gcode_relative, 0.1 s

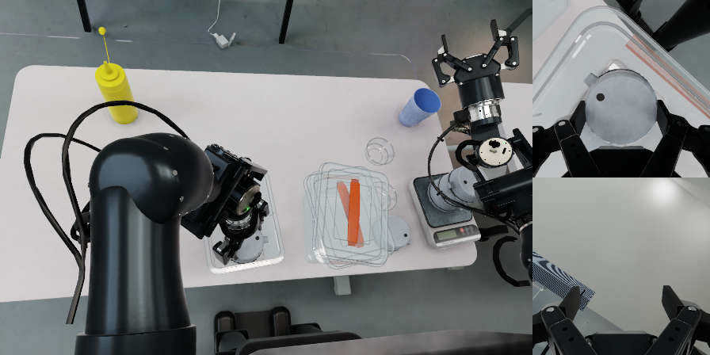R 644 -342 361, 96 13 24, -3 -82 57, 87. L 272 102 74, -17 -19 -97, -73 68 -1, 82. Camera 138 200 851, 34 -18 -92, -7 -98 17

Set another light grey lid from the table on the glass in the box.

T2 G91 G1 X0.1 Y-0.6 Z0.4 A-0.1 B-0.2 C-0.1 S87.4
